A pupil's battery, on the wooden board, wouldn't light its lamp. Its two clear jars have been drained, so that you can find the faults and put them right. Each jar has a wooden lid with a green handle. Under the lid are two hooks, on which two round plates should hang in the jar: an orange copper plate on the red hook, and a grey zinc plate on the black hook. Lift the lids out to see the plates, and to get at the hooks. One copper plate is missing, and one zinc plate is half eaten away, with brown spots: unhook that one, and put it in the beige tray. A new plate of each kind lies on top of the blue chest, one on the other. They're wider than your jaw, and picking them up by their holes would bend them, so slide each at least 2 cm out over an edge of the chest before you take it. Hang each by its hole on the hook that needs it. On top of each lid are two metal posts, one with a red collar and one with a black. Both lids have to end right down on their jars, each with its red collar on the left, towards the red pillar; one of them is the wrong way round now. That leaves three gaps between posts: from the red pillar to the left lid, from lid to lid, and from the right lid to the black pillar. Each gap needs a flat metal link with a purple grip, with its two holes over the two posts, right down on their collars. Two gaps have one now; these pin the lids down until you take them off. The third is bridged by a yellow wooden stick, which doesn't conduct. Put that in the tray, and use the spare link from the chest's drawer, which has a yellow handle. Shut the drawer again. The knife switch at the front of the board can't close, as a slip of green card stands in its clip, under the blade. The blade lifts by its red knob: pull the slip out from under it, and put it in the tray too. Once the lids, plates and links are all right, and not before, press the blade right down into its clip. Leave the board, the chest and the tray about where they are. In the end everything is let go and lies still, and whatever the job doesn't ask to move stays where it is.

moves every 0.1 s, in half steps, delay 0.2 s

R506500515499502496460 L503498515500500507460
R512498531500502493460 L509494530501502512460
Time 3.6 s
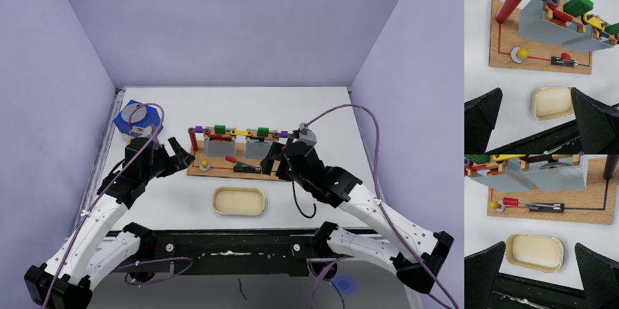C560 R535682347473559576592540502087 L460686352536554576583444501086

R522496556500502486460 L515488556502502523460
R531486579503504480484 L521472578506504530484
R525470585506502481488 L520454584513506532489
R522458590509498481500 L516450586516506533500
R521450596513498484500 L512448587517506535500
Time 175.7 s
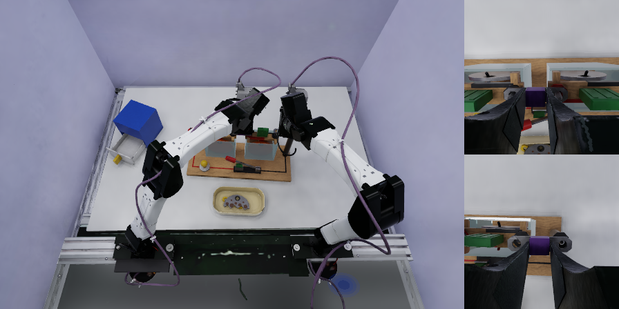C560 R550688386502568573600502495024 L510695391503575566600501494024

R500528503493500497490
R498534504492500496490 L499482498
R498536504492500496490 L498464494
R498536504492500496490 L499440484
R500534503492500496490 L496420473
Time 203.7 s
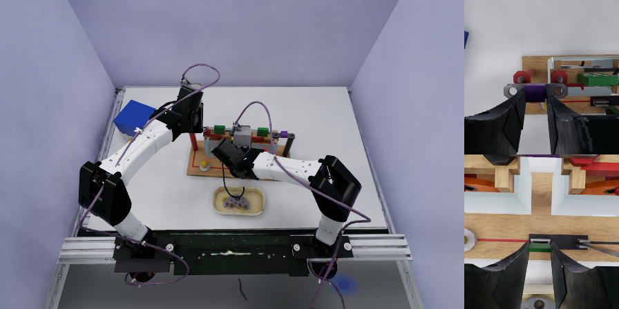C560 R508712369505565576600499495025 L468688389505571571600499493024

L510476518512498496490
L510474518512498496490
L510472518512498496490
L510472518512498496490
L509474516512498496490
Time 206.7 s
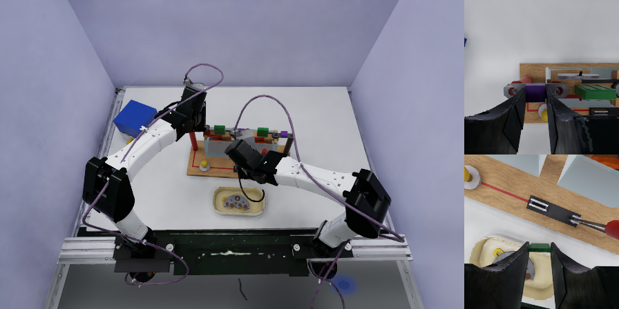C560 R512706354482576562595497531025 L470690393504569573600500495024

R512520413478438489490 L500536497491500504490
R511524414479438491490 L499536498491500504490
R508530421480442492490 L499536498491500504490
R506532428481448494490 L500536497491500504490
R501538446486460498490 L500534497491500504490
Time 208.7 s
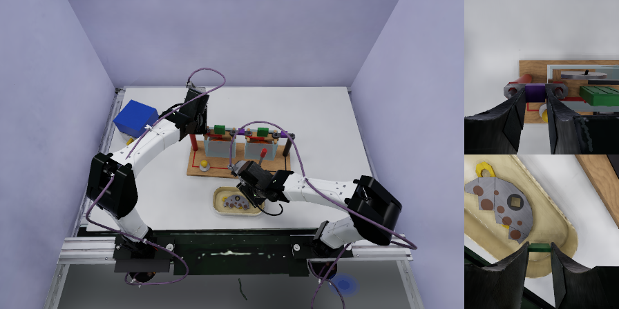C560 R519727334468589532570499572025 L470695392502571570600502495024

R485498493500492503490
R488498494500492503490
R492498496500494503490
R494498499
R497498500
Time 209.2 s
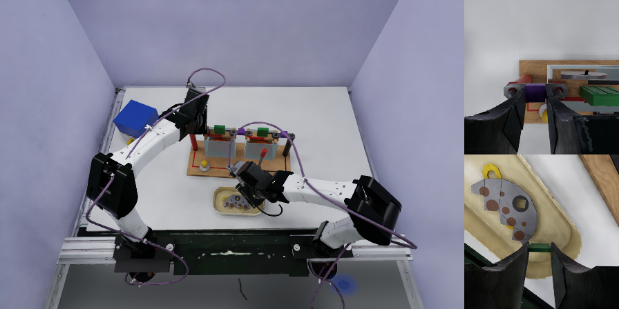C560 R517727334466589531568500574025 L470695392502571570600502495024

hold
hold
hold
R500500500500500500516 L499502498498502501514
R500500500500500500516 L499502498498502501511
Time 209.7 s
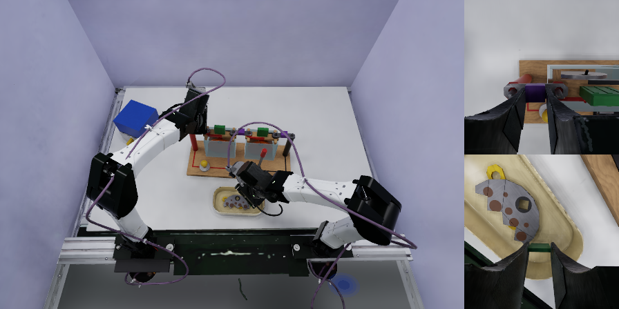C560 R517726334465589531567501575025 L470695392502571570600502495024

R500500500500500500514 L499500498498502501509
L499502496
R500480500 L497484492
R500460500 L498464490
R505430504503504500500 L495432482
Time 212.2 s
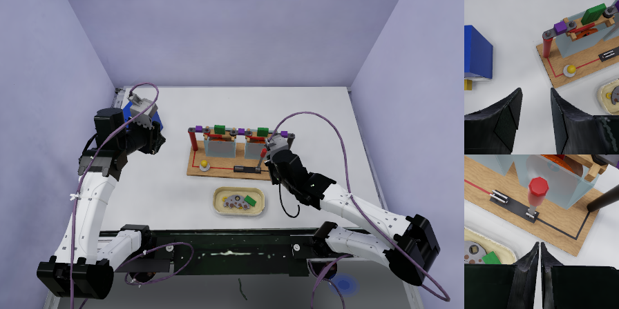C560 R536702355473557578593493537000 L444671364539550577589500455035

R534458552528532519500 L512494482515524494500
R531466541524528517500 L512492486511520495500
R516472540519524513500 L511490488508514494500
R501476536516518513500 L513486491507512495500
R494482536512516511500 L513488491505510494500
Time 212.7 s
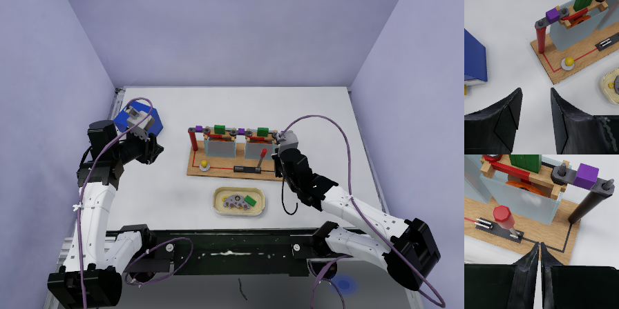C560 R541699362481545587597495524000 L442675360547546575585500447035

R491486533510514510500 L510488490504508495500
R492484527510512510500 L509490491504506495500
R491478526510510510500 L507490493502504496500
R488476525508510511500 L507492495
R488478525507510510500 L503498498
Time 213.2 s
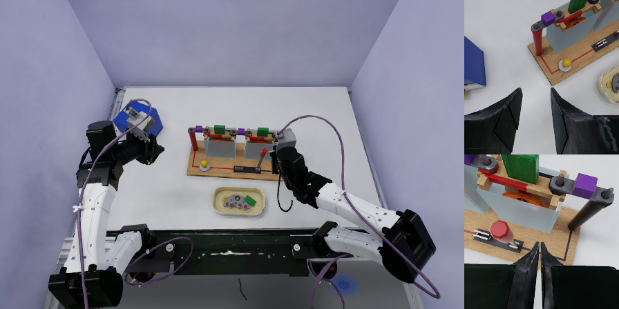C560 R540699366484542589598496520000 L443674360550544575583500444035

R487476526507510510500
R489468522510510510500
R491460521511510512500
R492456520512508514500
R495458521511508512500
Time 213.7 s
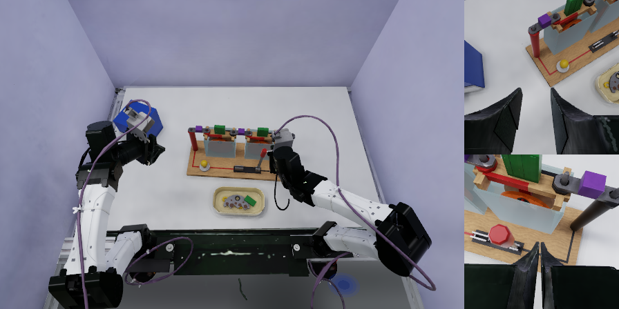C560 R538702367485543589598495519000 L444674359551543574582500443035

R495460521511508512500
R495460518510508510500
R494464516510508510500
R498478511505506507500
R503494505
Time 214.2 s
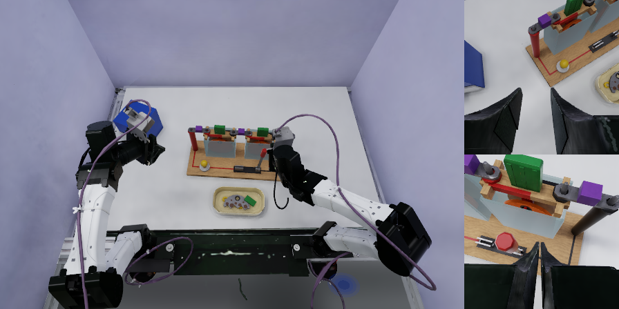C560 R537698369485540590598497518000 L444674359551543574582500443035

R503504500
R502506499
R500506497
R500504497
R500504497
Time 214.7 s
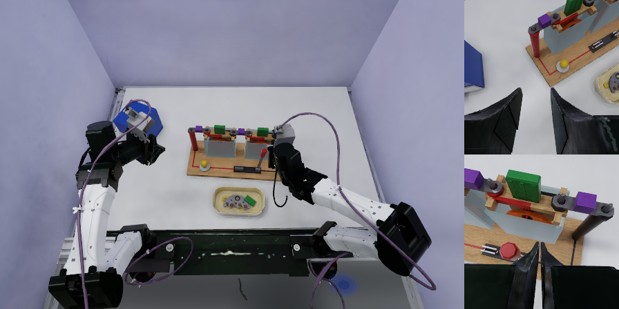C560 R537696370486538592599500515000 L444674359551543574582500443035

R502504499
R502504499
R500504497
R500504497
R500504497
R483502500
R466500500
R442496504
R427494504
R423496505
R423500505502504503500
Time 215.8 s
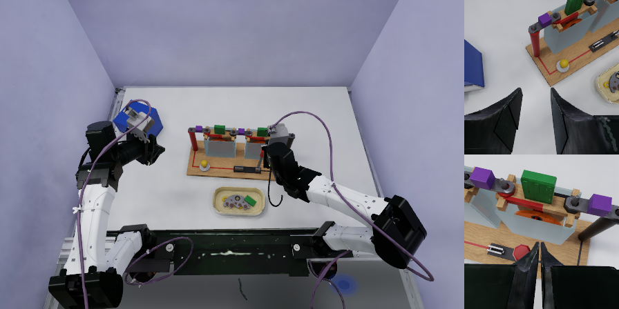C560 R531696370485539591599498517000 L443674359551543574582500443035

R432504504503506505500
R437508505502506506500
R441512507503506508500
R440514508503504508500
R440518508504504509500
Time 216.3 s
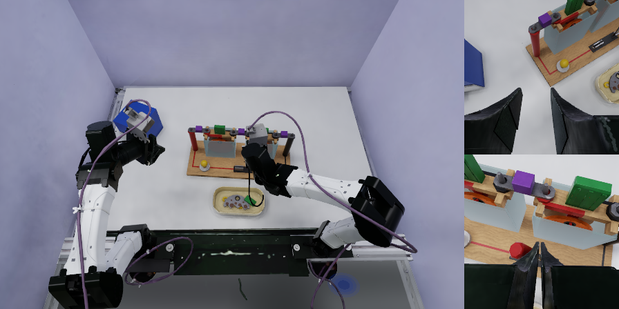C560 R517699371486540591598496517000 L443674359551543574583500443035

R441520507504502509500
R446522506504502509500
R449522507506502508500
R451524507506502508500
R453526506507502510500
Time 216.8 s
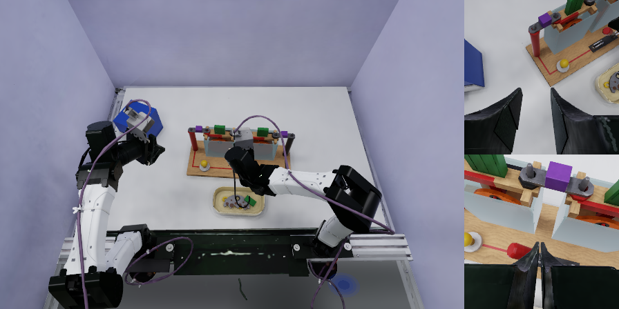C560 R507705372487541590599496517000 L443674359551543574583500443035

R460526506505502511500
R466524504505504511500
R469522505504502509500
R471522503504502509500
R473524504506502508500
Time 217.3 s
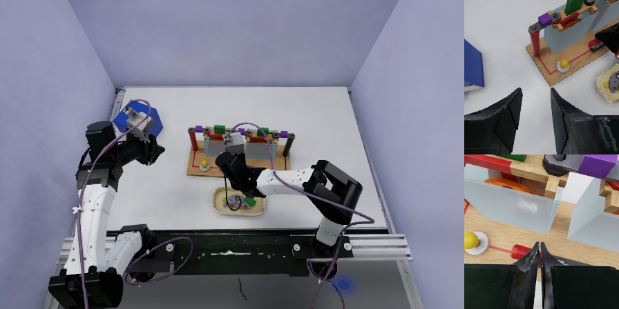C560 R501712372487540591599496516000 L443674359551543574583500443035

R475526503505502507500
R480524502505502507500
R481522501503502508500
R485518503503502508500
R487516502505502507500
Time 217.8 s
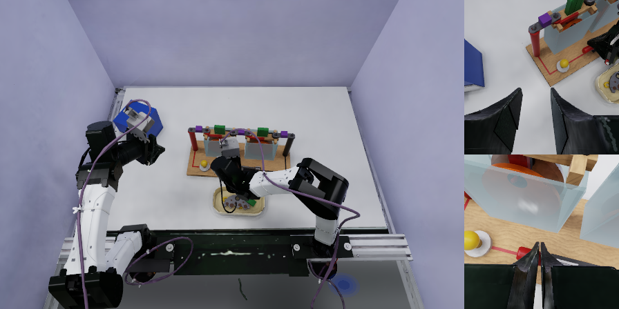C560 R497719372487540591599496516000 L443674359551543574583500443035

R488516501505502507500
R490514500503502505500
R493514500503502505500
R494516499
R494514499
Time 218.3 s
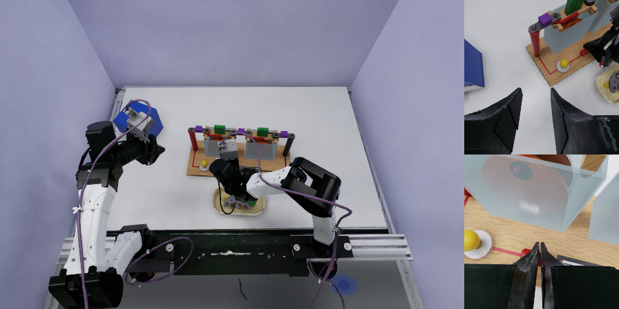C560 R496722373486539591599497516000 L443674359551543574583500443035

R496516498
R498512497
R499510496
R501510494
R501510494
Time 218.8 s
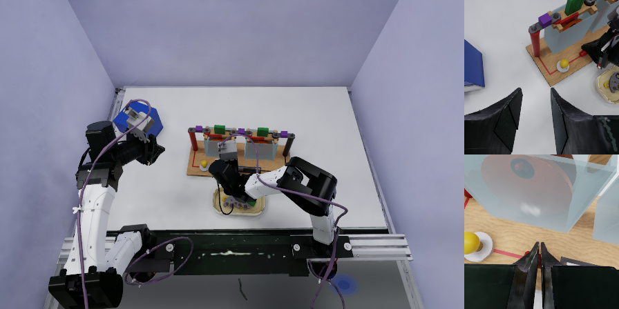C560 R495724373486538592599499515000 L443674359551543574583500443035

R501510494
R501510494
R501510494
R503510493
R504510495
R504510495
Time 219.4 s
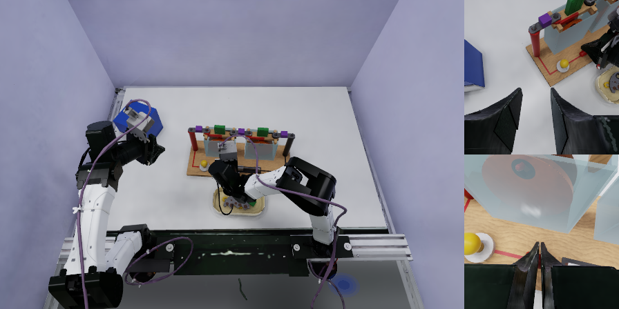C560 R494724373487537592599500514000 L443674359551543574583500443035

R505510497
R505510497
R505510494
R506494488
R507478483
R512450472
R518424463497496495500
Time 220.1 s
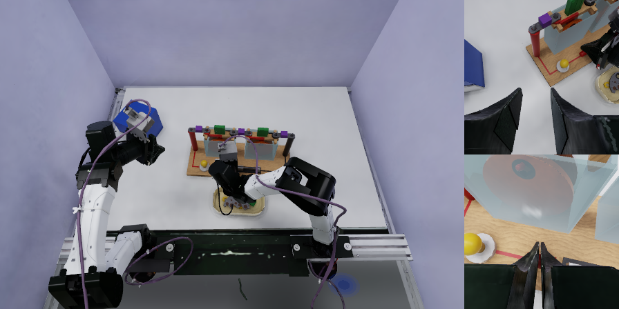C560 R494724373487536592599501514000 L443674359551543574583500443035

R546412468498494497500
R568406482500494500500
R588418490500490500500
R595430499500488497500
R596438501499486496500
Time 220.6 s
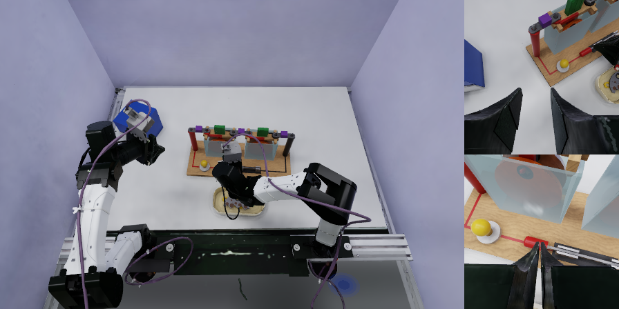C560 R499714366483538591598500519000 L443674359551543574583500443035

R590440500501484494500
R585440496501482494500
R584442495501480494500
R561458496501484494500
R561460494500482493540
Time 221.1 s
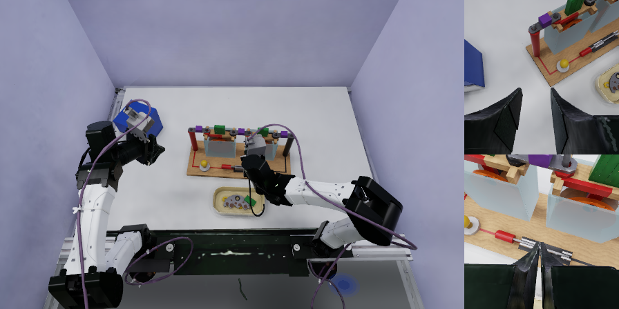C560 R516704365477539589597502524000 L443674359551543574583500443035

R565464491500480493540
R582460489499480491540
R563460492503484493523
R559458490503482493519
R561468486499478491511
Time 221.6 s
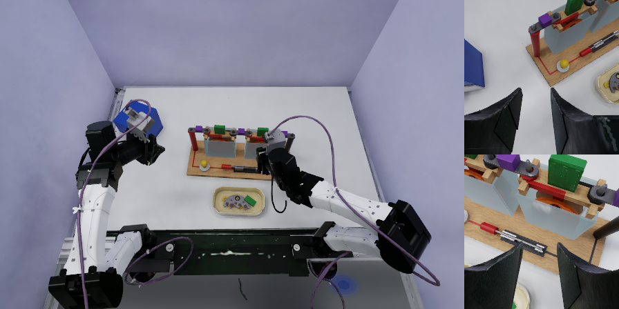C560 R530697365472540587595502530045 L443674359551543574583500443035

R580464485499478491500
R561464486503482493500
R553460482503478493500
R552460483500474493500
R566454486501476494500
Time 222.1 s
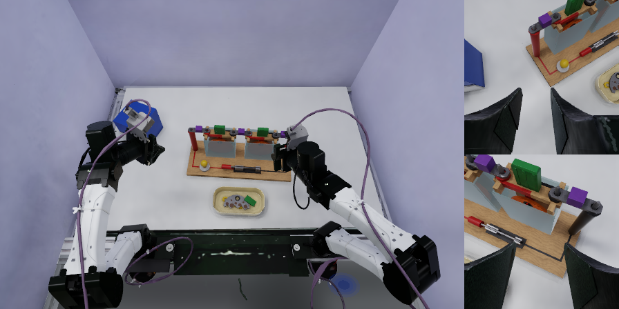C560 R543691364467541585594502535059 L443674359551543574583500443035

R572432488507476495500
R562416484510470498500
R549422483512468496500
R549426480510468498500
R543434477510468498500
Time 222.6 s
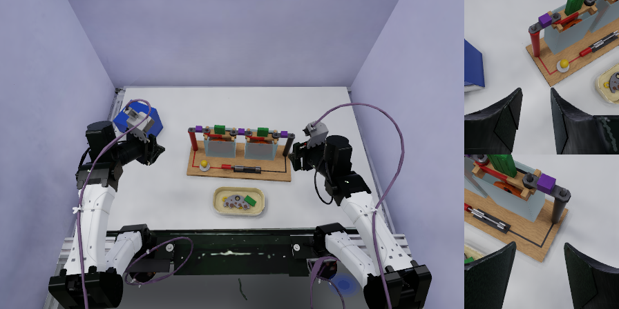C560 R558688363464546581592502539059 L443674359551543574583500444035

R541434479510468498500
R525442483512472496500
R516448484512472496500
R510452483511474495500
R515452487511478495500
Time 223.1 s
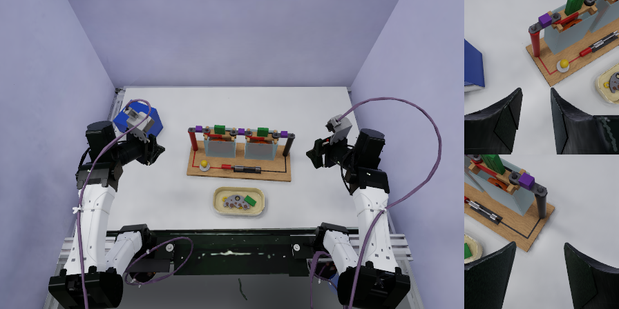C560 R570682361457546578588503547059 L443674359551543574583500444035

R515448490514482495500
R510454490512484496500
R509458491512486496500
R510456493512488496500
R511456492513488498500
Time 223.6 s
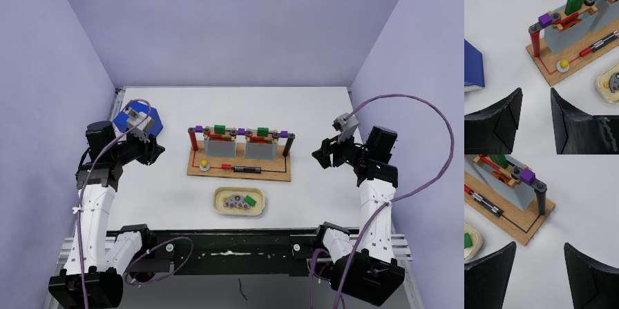C560 R573680360452547574585504552059 L443674359551543574583500444035

R513454494513488498500
R507458493513490498500
R501460494512490496500
R495464493512490496500
R497462495515492497500
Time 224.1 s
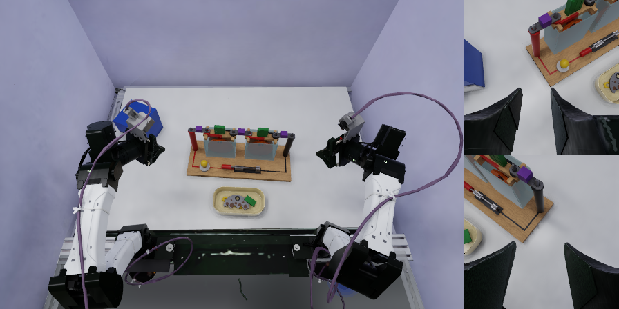C560 R576678359450547573584504554059 L443674359551543574583500444035

R498462497515492497500
R499462498513494498500
R499466498512496496500
R497476500509496499500
R498490497
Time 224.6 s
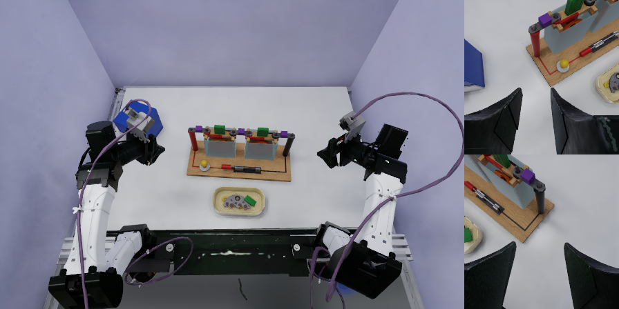C560 R576676359449545573582502557059 L443674359551543574583500444035

R499498498
R502500499
hold
hold
hold
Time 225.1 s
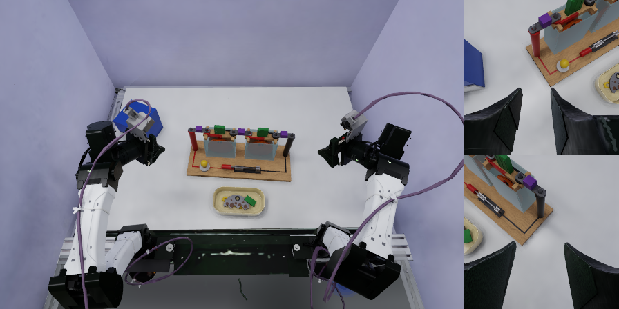C560 R576674359447543574581500558059 L443674359551543574583500444035

hold
hold
hold
hold
hold
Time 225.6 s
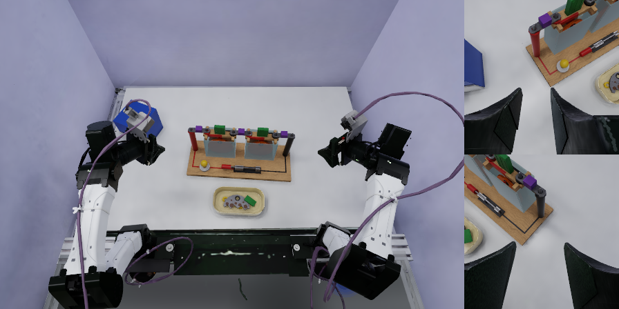C560 R576673359447543574581500558059 L443674359551543574583500444035

hold
hold
hold
hold
hold
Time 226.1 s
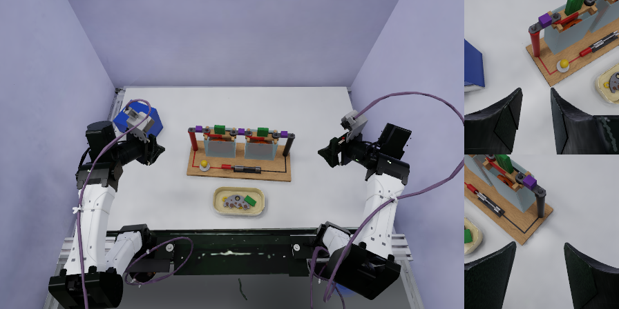C560 R576673359447543574581500558059 L443674359551543574583500444035

done
